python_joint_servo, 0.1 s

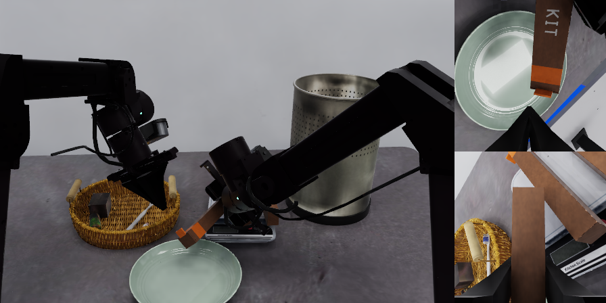R joints 47 103 58 6 25 77, 377 -14 104, 77 23 -59, -34 -63 -69, 24. L joints -21 111 98 -80 29 12, 302 101 150, -24 -44 -86, -46 -73 50, 0. Camera -327 3 545, 91 -3 -42, -3 -100 0
right.servo_j([0.814, 1.798, 1.017, 0.101, 0.432, 1.341])
right.gripper.move(0.024)
left.servo_j([-0.366, 1.930, 1.715, -1.402, 0.505, 0.202])
left.gripper.move(0.000)

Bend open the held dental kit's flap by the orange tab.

right.servo_j([0.822, 1.787, 0.999, 0.110, 0.442, 1.349])
right.gripper.move(0.018)
left.servo_j([-0.380, 1.914, 1.685, -1.383, 0.529, 0.194])
